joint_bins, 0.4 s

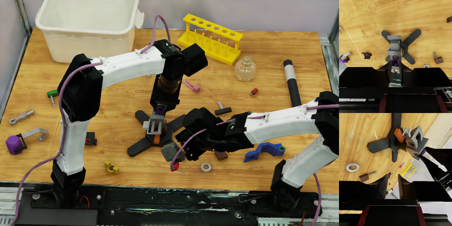R joints 73 70 34 -13 24 -69, 178 -50 113, 56 46 -69, 49 48 72, 27. L joints -55 106 93 -69 -24 -44, 242 49 147, 40 15 -91, -9 -98 -20, 21. Camera -668 0 1199, 64 2 -77, 3 -100 0

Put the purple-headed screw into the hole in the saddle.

128 128 128 128 128 128 78 128 128 124 131 128 128 0
